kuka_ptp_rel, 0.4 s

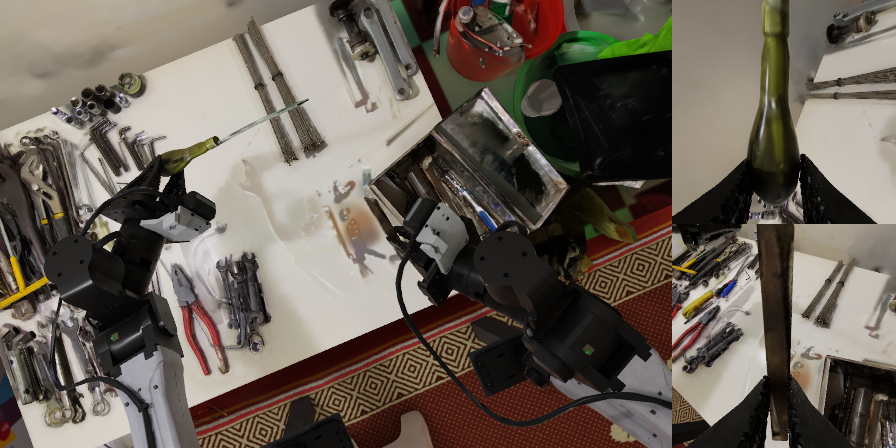R joints 25 60 56 -33 -11 2, 285 -65 236, 64 49 -60, 52 -84 -14, 14. L joints 7 99 69 6 39 69, 497 184 216, 77 -54 -33, -56 -35 -75, 32. Camera 295 22 874, 6 -3 -100, -40 -92 0

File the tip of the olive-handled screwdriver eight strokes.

R: PTP_REL {A1 -4.77, A2 5.78, A3 6.57, A4 -11.39, A5 -3.01, A6 -1.89}
R: GRIP(0.0)
L: PTP_REL {A1 -3.89, A2 -0.25, A3 1.66, A4 -9.43, A5 -11.78, A6 -9.59}
L: GRIP(0.0)
